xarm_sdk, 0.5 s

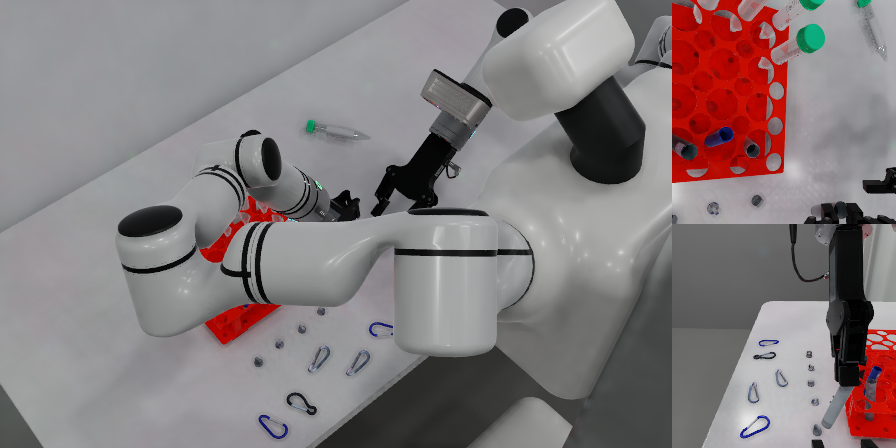R 291 -39 101, 0 82 -57, 100 0 0, 34. L 305 33 123, 0 -51 -86, 0 -86 51, 13. Camera -217 565 1118, 43 -42 -80, -70 -72 0
right.set_servo_cartesian([291.1, -39.2, 101.0, -179.7, -54.9, 89.9])
right.set_gripper_position(451)
left.set_servo_cartesian([305.4, 33.1, 122.7, 149.1, -0.2, -0.1])
left.set_gripper_position(175)

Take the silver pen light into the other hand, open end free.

right.set_servo_cartesian([291.2, -39.2, 101.1, -179.6, -55.0, 89.9])
right.set_gripper_position(437)
left.set_servo_cartesian([293.9, -2.5, 122.1, 144.9, -0.3, -0.2])
left.set_gripper_position(0)
